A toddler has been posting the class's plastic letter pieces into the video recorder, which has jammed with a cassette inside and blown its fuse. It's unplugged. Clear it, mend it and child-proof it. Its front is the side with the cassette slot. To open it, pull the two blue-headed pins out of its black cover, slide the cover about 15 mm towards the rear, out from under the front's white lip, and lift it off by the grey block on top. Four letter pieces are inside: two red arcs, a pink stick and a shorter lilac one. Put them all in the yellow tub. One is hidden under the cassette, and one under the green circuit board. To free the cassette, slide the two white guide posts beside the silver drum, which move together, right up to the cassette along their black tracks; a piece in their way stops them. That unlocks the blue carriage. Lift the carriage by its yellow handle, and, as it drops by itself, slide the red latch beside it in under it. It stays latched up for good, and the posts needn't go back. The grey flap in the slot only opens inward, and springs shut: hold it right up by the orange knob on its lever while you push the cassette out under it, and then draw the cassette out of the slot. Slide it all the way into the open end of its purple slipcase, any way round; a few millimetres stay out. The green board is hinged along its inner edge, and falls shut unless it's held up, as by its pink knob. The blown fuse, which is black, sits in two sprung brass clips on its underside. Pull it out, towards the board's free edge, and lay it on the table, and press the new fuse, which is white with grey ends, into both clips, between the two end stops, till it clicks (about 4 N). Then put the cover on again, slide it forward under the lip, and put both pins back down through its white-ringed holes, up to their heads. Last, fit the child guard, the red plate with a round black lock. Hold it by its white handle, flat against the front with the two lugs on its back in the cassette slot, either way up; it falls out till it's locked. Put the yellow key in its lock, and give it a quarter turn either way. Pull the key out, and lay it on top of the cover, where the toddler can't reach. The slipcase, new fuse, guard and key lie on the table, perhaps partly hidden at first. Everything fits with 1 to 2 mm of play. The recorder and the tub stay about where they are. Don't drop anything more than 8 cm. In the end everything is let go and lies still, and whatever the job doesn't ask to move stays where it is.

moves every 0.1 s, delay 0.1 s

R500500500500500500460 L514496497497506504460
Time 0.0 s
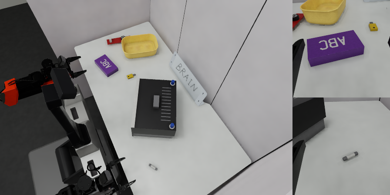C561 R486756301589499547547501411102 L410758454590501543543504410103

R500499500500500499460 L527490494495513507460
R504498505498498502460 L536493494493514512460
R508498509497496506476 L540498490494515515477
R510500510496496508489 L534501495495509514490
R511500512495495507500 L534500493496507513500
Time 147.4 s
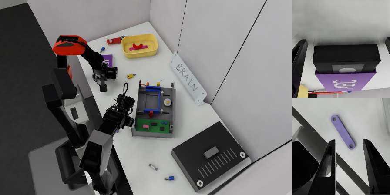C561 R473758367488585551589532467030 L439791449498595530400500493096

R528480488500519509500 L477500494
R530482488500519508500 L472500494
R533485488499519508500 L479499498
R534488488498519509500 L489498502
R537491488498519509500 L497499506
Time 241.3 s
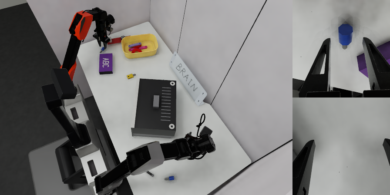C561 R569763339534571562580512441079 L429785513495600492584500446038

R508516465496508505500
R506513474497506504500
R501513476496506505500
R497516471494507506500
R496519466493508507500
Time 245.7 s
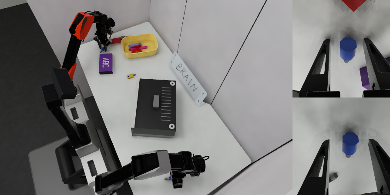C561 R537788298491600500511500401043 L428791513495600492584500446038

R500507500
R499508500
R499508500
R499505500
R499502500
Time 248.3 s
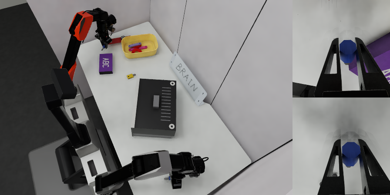C561 R536788297489599499510500400017 L435783510500600495581497442017

R509484516502495492490 L533484483505506491490
R509484520503494491490 L533484480505507490490
R507489514502496493490 L522488486503505493490
R507489515502496493490 L521488484503505494490
R509489519503495491490 L526487482504505493490
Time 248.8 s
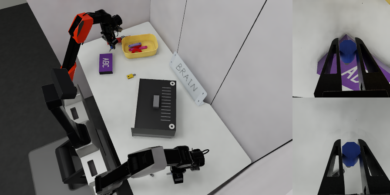C561 R539782303499600501515501401017 L449777504513599501574491433017

R509487523504494489490 L531486476504507491490
R506489516503496492490 L522488483503505493490
R504490515503496493490 L519489482503505494490
R505490517504495492490 L524488479504505493490
R505489521504494490490 L529486473504507492490
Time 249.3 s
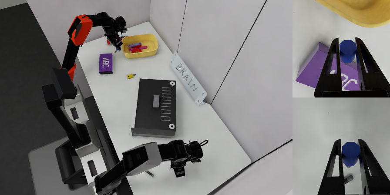C561 R542778310512599506522503403017 L460772496524597506567488427017

R503491515503496493490 L520489481503506494490
R502491513503496493490 L519490482503505495490
R503491514504496491490 L523489479504505494490
R503489517505495490490 L529487473504507492490
R501491512504496493490 L519490480503505494490
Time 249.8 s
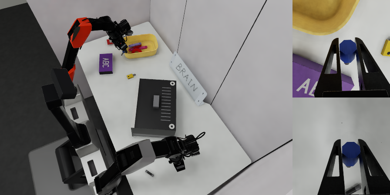C561 R544774317524596513529506404017 L472767486535593509559486420017

R501493509503496493490 L519491482503504495490
R501494509504496491490 L524490480504504494490
R501493510505496489490 L531489475505506492490
R500493507503497493490 L521493482504505494490
R499494506503497493490 L521494483503505495490
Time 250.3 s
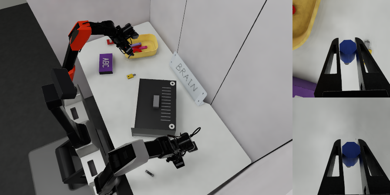C561 R545772321536591520534507406017 L483763477545589512550486415017

R501495506504497490490 L526492482504505494490
R499496505504497489490 L533490477505506492490
R498496504503498493490 L523495483503504495490
R499495506502497493490 L522498483503504495490
R501493508503496490490 L527495482504505494490
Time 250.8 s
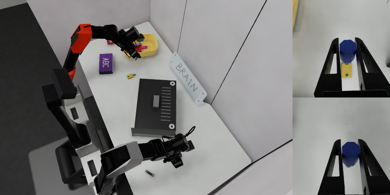C561 R546771322546585525538507408017 L494758469554583513542487410017

R500493509503496489490 L533493477504506493490
R498494506502498492490 L524497483503505495490
R499492510502497492490 L523499483502505495490
R500489514503496491490 L526497481503506494490
R500488516503495490490 L532494477504507492490
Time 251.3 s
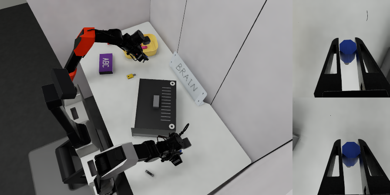C561 R546768326557576531543505410017 L507755462565575514534488407017

R499491511502496492490 L522498482503505495490
R499490513502496492490 L521499482503505495490
R499487517503496491490 L525496479504506493490
R498484521504495490490 L530494474504507492490
R498488515503496493490 L521498480502505495490
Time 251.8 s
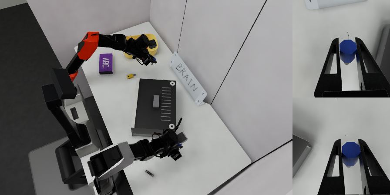C561 R547763333565566538549502413017 L519751453575565512524491403017

R497487516503496493490 L520500479502505495490
R496484520504495492490 L523497476503507493490
R495481524505494491490 L527495471504508491490
R496486516503496493490 L519499478502505495490
R495486517503496493490 L517500477502506495490
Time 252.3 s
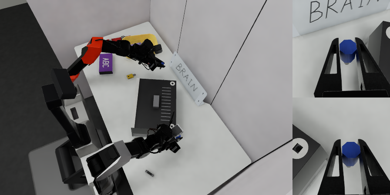C561 R546757342569555547555501417017 L530747442583555507513493401017

R493483522504495492490 L521497473503507492490
R491479526506493491490 L523495469503508491490
R493485518504495494490 L516499476502506495490
R493488515504496495490 L514501478502506495490
R492488517504496494490 L514500476503506494490
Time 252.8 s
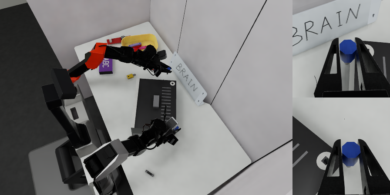C561 R543750350571544555561500421017 L538745431590544501502497400017

R492488517504496494490 L513500476502506494490
R493490515504496496490 L511501476501506495490
R494492511503497497490 L508501483501504496490
R496499507501498498490 L505506490501503498490
R497504504 L502510493
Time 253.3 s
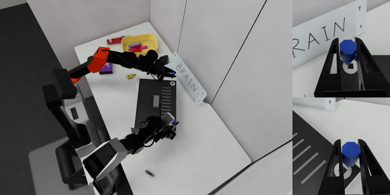C561 R541746356571536560565499424017 L543744423593536495495500400017

R498507503 L501511496500501500490
R498507503501499499490 L501509496
R499508503 L501507495500501499490
R499509502 L500507495
R499508502 L500508496501501499490
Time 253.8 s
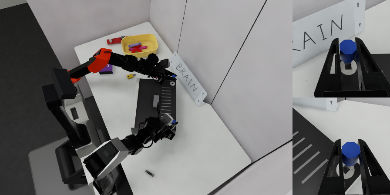C561 R540748357572534561565499424017 L544748422593536494494500400017

R499504502 L500503497
R499502502 L499499497
R499500502 L499497498
R499500502 L499496498
R499500502 L500498498
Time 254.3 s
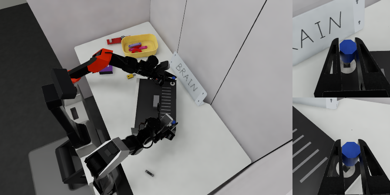C561 R540750357571535561565499424018 L545751421593535494493501400017

R499500502 L500498498
R499500502
hold
hold
hold
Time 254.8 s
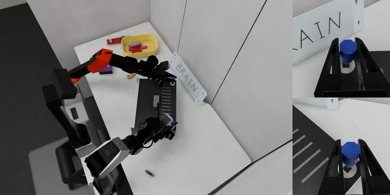C561 R540750357571534561565499424018 L544751421593535494493501400017

hold
R500502500 L500502502
R499504500 L501504505499500500490
R499506500 L500506505
R499507501 L500506504
R499508501 L500506503
R500509500 L500505502
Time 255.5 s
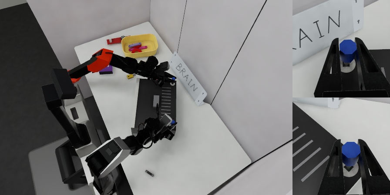C561 R540752357571534562566499425018 L544752421593535493492501400017

R501511498 L500507502
R501511498 L500509502
R501510497 L500510502
R500512498 L500510502
R500514498 L499510502
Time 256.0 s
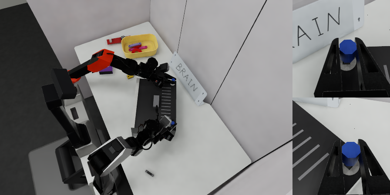C561 R540755357571533562566499425018 L545755420594534493492501400017

R500512499 L499510502
R500509499 L499508502
R500506499 L500505502
R500503499 L500503502
R500502499 L500503502
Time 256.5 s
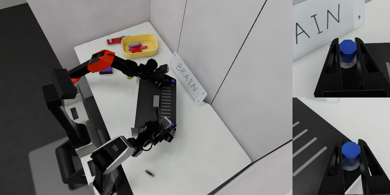C561 R540758357571534562566499425018 L544757420594534493492501400017

L500502503
L500503503
L500502502
L500502502
L500502502
L500501502
hold
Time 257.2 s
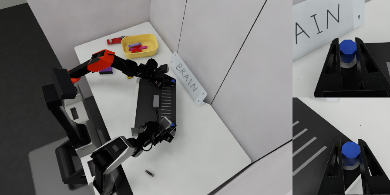C561 R540759357571534562566499425018 L544758421594534492492500400017

hold
R500500500500501500533
R500500500500501500533
R499500501500500500526
R500500501501500500507
hold
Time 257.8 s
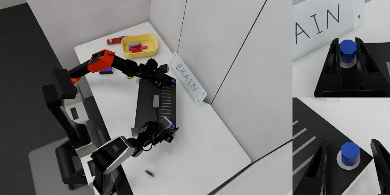C561 R540759357571534561565499424049 L544758421594534492492500400017

hold
hold
R497491498
R494486497
R493482497
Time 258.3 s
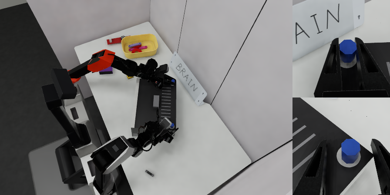C561 R539760356571536561565500424050 L544758421594534492492500400017

R496484499
R497487499 L500502501
R496489498 L500502501
R496488498 L500503501
R497487498 L500503501
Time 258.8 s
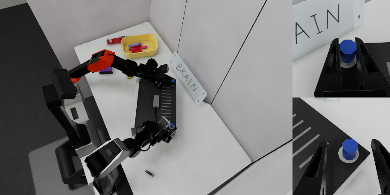C561 R537755355571536561565500424050 L544758421594534492492500400017

R497488498 L500503501
R497488498 L500502501
R498490499 L500502501
R499493500 L500502501
R499496500
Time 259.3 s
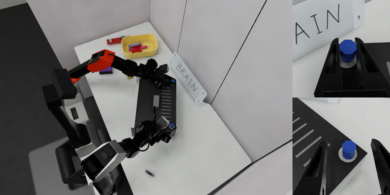C561 R536751354571535561565500424050 L544758421594533492492500400017

R499497501
R499497501
R500498500
R500498500
hold
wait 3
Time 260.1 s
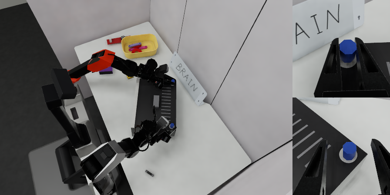C561 R536751354571535561565500424050 L544758421594533492492500400017

hold
L500500500500499500534
L500500501500499500534
L500498495499502499523
L500497490499503499505
L500497491
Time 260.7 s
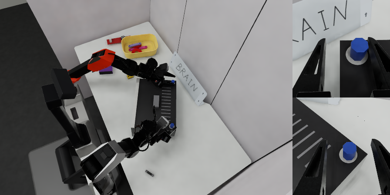C561 R536751354571534561565500424050 L544759424594535495494501400050

L501497493
L501497495
L495489496
L490480496
L487473498
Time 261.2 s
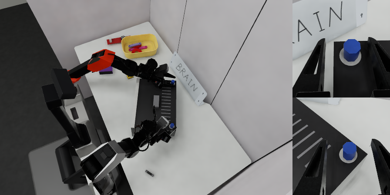C561 R536751354571534561565500424050 L543759421593536493493500400050

L487463500
L492473502
L497486501
L499494500
hold
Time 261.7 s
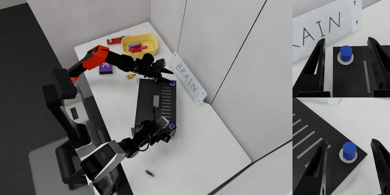C561 R536751354571534561565500424050 L540748421594533493492500400050

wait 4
L490502512500499503500
L481504524499498505500
L476503532499497506500
L482493528499497503500
L481491525499498502500
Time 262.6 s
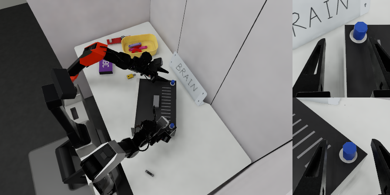C561 R536751354571534561565500424050 L534753427591541494494499400050

L478496528499499503500
L475500532499499504500
L482496527
L482496526500498502500
L479499528500498502500
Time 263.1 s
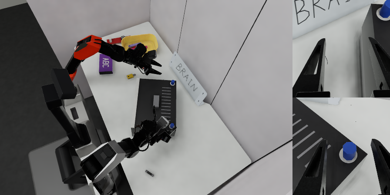C561 R536751354571534561565500424050 L525754439588547496497497400050

L476501532499497503500
L481499526499498502500
L481498525500498501500
L478501527500498502500
L475503531499497502500
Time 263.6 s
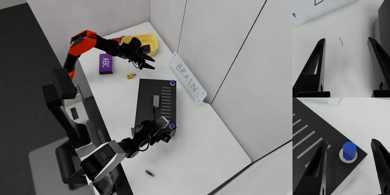C561 R536751354571534561565500424050 L514756451585552497500495400050

L482499525
L481500525500497501500
L478501527500497502500
L475503531500497502500
L482500524
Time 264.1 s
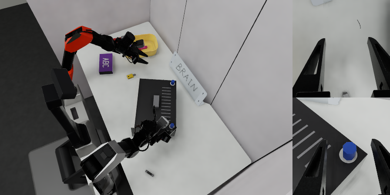C561 R536751354571534561565500424050 L504759463583556500504493400050

L481501524500496501500
L478503526500496501500
L474504530499496501500
L481502524500497501500
L481501524500496500500
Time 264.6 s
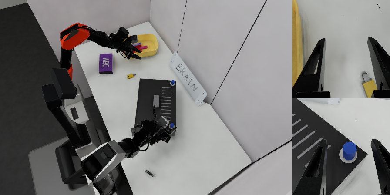C561 R536751354571534561565500424050 L494762475581559504510492401050

L478502526500496500500
L474505531500495501500
L481502524500496501500
L481502523500496500500
L478502526501496500500
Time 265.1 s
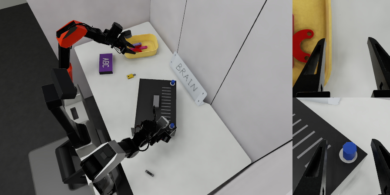C561 R536751354571534561565500424050 L484764486580560508517491402050

L473504531501494501500
L481502524501496500500
L481502523501496500500
L477504526501495500500
L473504531501494500500
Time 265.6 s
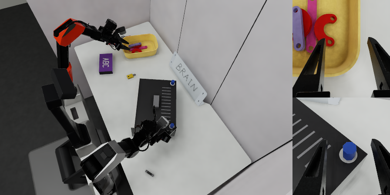C561 R536751354571534561565500424050 L474766497578561514523492403050

L480502523500495500500
L481502523501495500500
L478504526501495500500
L473506531501494501500
L480504523501495500500
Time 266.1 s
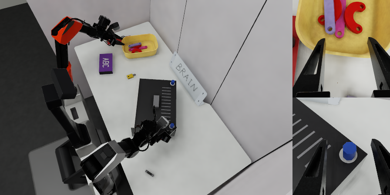C561 R536751354571534561565500424050 L464767509576561521532494405050

L481505522501495500500
L477506525501495501500
L473508530502494501500
L480506523501496500500
L480507522501496500500
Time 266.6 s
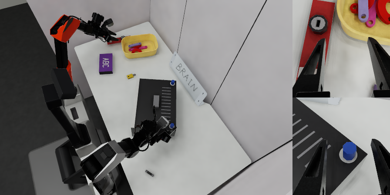C561 R536751354571534561565500424050 L453769521574561529540496408050

L479507524502495501500
L478507524502495501500
L482506520501496500500
L487505515501497500500
L491507511
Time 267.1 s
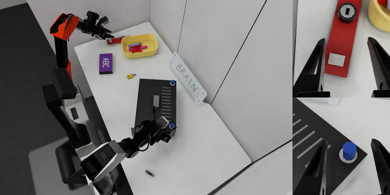C561 R536751354571534561565500424050 L445772529571561535546498411050

L494509507
L495510506500499500500
L496510504
L496509504
L495508504500499501500
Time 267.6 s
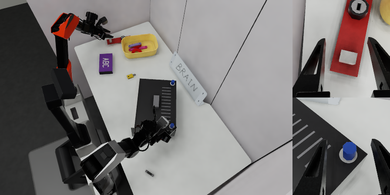C561 R536751354571534561565500424050 L443775533570561537547499412050

L495508504
L497507503
L498505502
L498502501
L498501501
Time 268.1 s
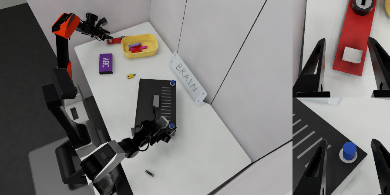C561 R536751354571534561565500424050 L442778534570561537548499412050

L498500502
L499500501
hold
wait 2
L504511495501500500500
L507522490501501500500
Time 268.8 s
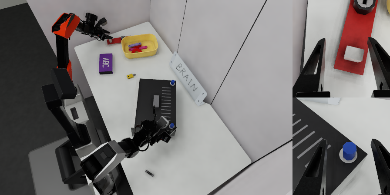C561 R536751354571534561565500424050 L441778534570561538548500412050

L505521489
L503516491498502500500
L503510495500503499500
L504507490499506500500
L505504486499509500500
